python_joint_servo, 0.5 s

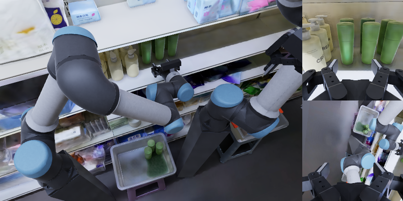R joints -132 -112 66 -40 -95 14, -196 -268 602, 10 -2 -99, 96 27 9, 85. L joints -202 -53 102 -130 -20 -101, 339 -226 116, 94 2 -34, 2 -100 0, 66. Camera -327 66 939, 49 -17 -85, -34 -94 0
right.servo_j([-2.298, -1.948, 1.145, -0.698, -1.651, 0.251])
right.gripper.move(0.085)
left.servo_j([-3.523, -0.919, 1.784, -2.263, -0.356, -1.754])
left.gripper.move(0.066)

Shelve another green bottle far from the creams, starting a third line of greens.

left.servo_j([-3.818, -0.930, 1.937, -2.055, -0.391, -2.126])
